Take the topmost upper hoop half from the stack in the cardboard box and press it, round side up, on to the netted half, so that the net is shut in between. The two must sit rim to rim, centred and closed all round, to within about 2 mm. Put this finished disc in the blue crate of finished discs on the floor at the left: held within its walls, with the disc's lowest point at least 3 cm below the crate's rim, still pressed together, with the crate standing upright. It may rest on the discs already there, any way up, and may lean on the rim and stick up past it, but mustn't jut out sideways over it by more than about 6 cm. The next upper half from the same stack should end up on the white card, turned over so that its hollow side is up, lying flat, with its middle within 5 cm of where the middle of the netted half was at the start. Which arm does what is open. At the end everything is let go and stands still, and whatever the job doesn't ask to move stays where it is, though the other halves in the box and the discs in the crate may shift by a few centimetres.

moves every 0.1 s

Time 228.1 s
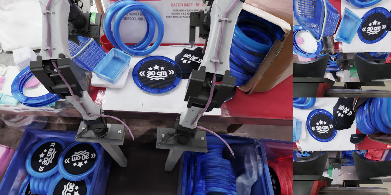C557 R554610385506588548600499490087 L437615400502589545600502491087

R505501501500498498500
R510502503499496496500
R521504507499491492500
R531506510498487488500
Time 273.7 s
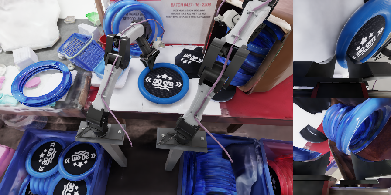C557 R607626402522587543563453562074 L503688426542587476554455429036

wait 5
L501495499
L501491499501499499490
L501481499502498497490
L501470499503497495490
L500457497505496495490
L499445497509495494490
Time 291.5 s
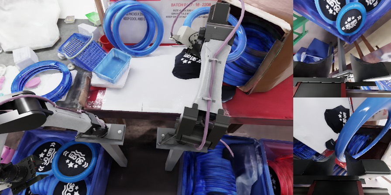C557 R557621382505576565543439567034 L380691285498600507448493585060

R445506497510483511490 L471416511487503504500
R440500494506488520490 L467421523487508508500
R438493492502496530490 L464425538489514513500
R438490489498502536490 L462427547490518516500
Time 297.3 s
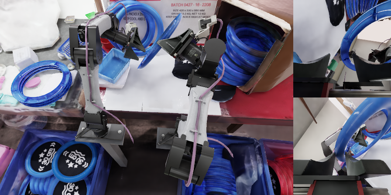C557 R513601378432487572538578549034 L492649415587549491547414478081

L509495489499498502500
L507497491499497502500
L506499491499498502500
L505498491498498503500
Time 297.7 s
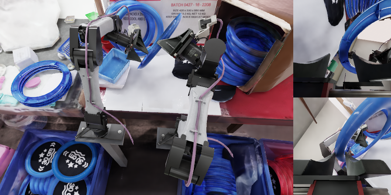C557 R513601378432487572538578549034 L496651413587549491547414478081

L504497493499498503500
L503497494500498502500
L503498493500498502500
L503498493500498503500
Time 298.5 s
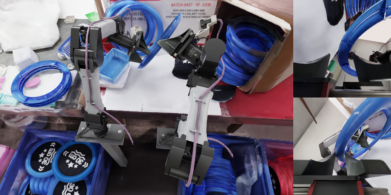C557 R513601378432487572538578549034 L498652411587549491547414479081

L497495497501498502500
L497494497501498502500
L498495499501498502500
L498498499
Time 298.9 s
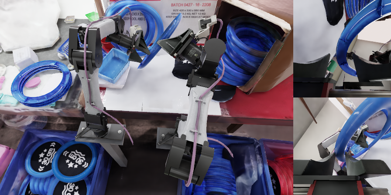C557 R513601378432487572538578549034 L498650410586550492548415479081

hold
L499502500
hold
hold
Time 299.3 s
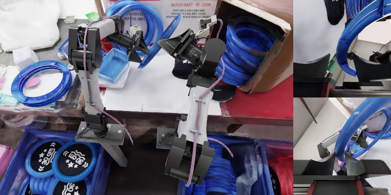C557 R513601378432487572538578549034 L498651410586551493549415480081

L500500501500500500460
L500500501500500500460
L500500501500500500460
L500500501500500500460
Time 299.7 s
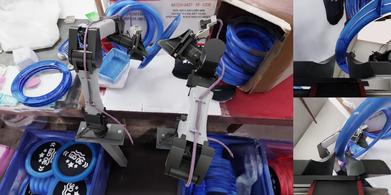C557 R513601378432488572538579549034 L498650410586551492548415480038

L499501501501500501463
L499501501501500501463
L499501501501500501463
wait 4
R499499500500500500525
R499499500500500500525
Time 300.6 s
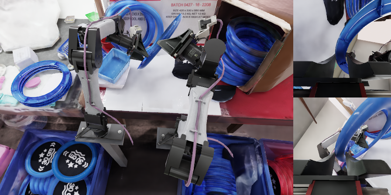C557 R513601378432488572538579549046 L498651410585552492550415480038

R500499500500500500522
L502497500
L503496499500501497490
L502495499500501497490
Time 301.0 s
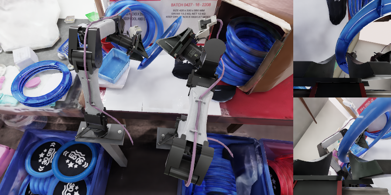C557 R513601378432488572538579549058 L497652410584554493551417479038

L502496499500501497490
R502499499500500500513 L502496500499501497490
R504498499500500500513 L502496499499500497490
R513495496500500500507 L501497501
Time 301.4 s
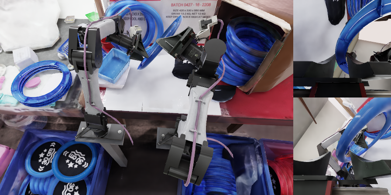C557 R514601378433487573539578549071 L498651410585552493550416479038

R520492493 L500498502
R525492490 L495498507
R524495488495496502500 L490497512
R519500489491494504500 L485504518502501502490
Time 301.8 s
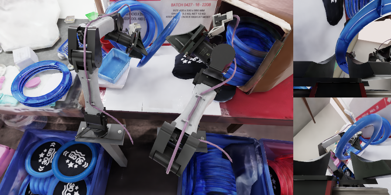C557 R523595376435483574546569556071 L496648412586551493549415478038

R514505491487494506500 L482516521503503504490
R508509495485494509500 L483530521506507508490
R504510498487496509500 L484540521511510512490
R501509499489497508500 L491541522516513517490
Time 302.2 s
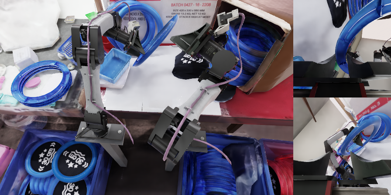C557 R525595374432486572542574553071 L493652419583555492551420468038

R502508500492499506500 L497538522518514520490
R502508501494500504500 L504532523519515522490
R503508502495500503500 L511529522519517524490
R502507501497500502500 L512529522519517525490
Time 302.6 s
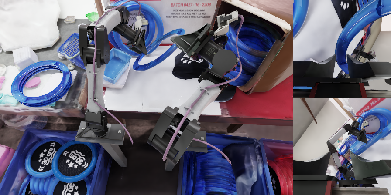C557 R525596374432488572539577550071 L497657426571570495555440442038

R501504501 L510530524519516526490
R501503501 L508530524519515527490
L506530525519514527490
L505530526519514527490
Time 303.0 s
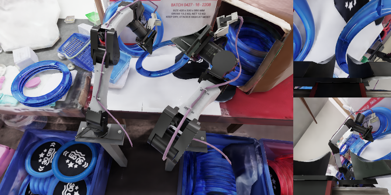C557 R526597374432488572538578549071 L504660433556583502552467421038

L504530526518514527490
L500536523515511524490
L495541520513509521490
L489547517509505516490
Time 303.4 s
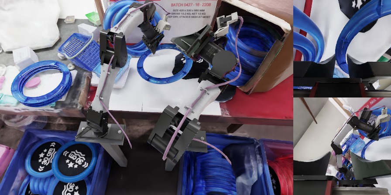C557 R526597374432488572538578549071 L508665440543589513544491411038

L484555510504503514490
L481558503500502513490
L483553502500501511490
L485546501500501509490
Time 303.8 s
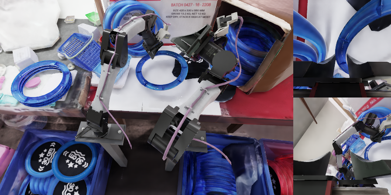C557 R526597374432488572538578549071 L506678443538591515541498409038

L486542499499500508490
L487534497498499508490
L488529497497499507490
L489524497497498506490
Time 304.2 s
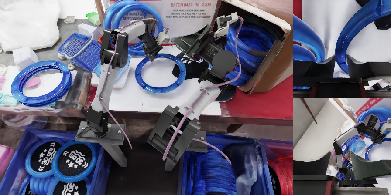C557 R526597374432488572538578549071 L505683443537592516540500408038

L490523497497498506490
L491523496497498506490
L491523496497498506490
L490523496497498506490
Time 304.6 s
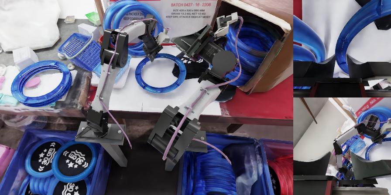C557 R526597374432488572538578549071 L505683443537592516540500408038

L490523496497498506490
L491520496497499506490
L494514497498499504490
L497507499
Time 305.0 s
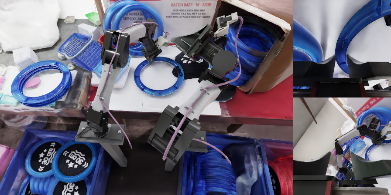C557 R526597374432488572538578549071 L503688442532594514541500409038

hold
hold
hold
hold
L501499500500500500514
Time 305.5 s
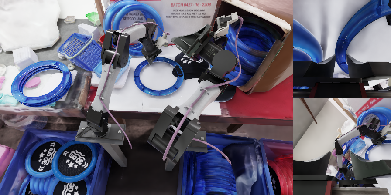C557 R526597374432488572538578549071 L503689442531594515541501409038

L500499500500500500508
L500499500500500500507
hold
hold
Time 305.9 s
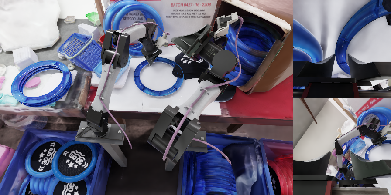C557 R526597374432488572538578549071 L503689442531594515541501409046

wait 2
L500499500500500500509
L500499500500500500509
L500499500500500500505
hold
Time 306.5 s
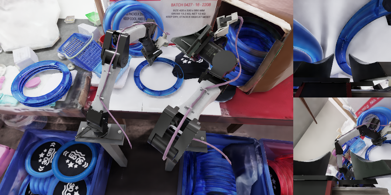C557 R526597374432488572538578549071 L503689442531594515541501409054

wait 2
L500491501
L500483501
L502465501
L504451501
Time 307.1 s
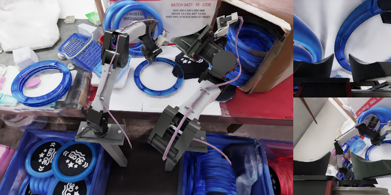C557 R526597374432488572538578549071 L502684440529595511541498409054

L507437496503500498500
L510428494505500497500
L511435493505500497500
L512441494506500497500
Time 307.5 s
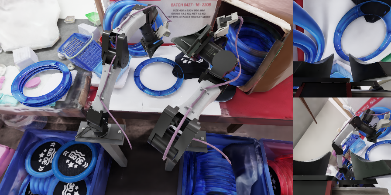C557 R526597374432488572538578549071 L503666437529595510540497409054

L509460497506499497500
L506478500505499498500
L503488499
L503488500
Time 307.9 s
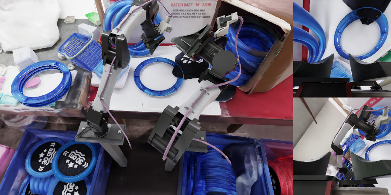C557 R526597374432488572538578549071 L504662437530594512540499409054

L503488500
L503488500
L503488500
L502489500
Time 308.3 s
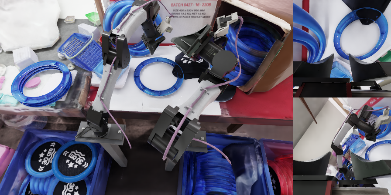C557 R526597374432488572538578549071 L505662437530595512541499409054

L501489501
L500489501
L500491501
L500495501
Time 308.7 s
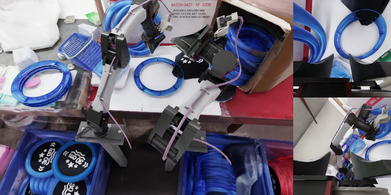C557 R526597374432488572538578549071 L505659437531594514541500409054

hold
hold
hold
hold
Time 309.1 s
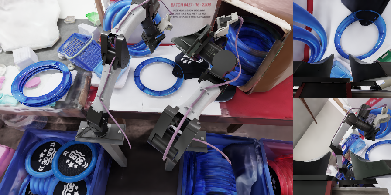C557 R526597374432488572538578549071 L505658437531594515541501409054

hold
hold
hold
hold
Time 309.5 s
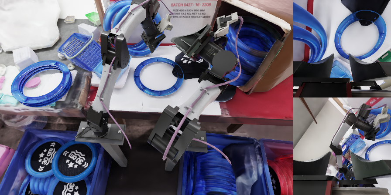C557 R526597374432488572538578549071 L505658437531594515541501409054

hold
hold
hold
hold
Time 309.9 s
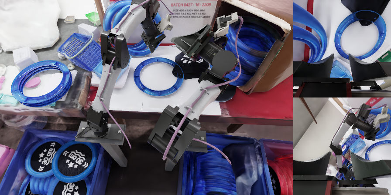C557 R526597374432488572538578549071 L505658437531594515541501409054

done
